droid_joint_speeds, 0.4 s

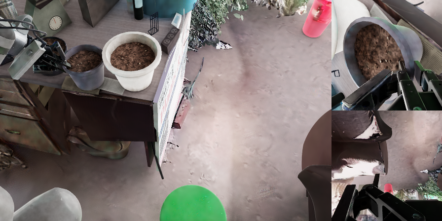R joints -3 -64 -8 -160 -3 126 -7, 348 -389 578, 49 0 -87, 1 100 1, 88. L joints 65 12 -24 -120 -37 125 17, 505 613 384, 37 -43 -82, -62 55 -56, 19. Camera 48 36 1111, 49 21 -84, 39 -92 0

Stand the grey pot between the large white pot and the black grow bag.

[0.00, 0.00, 0.00, 0.00, 0.00, 0.00, 0.00, 0.00, -0.03, 0.06, 0.01, 0.04, 0.01, 0.02, 0.00, 0.93]
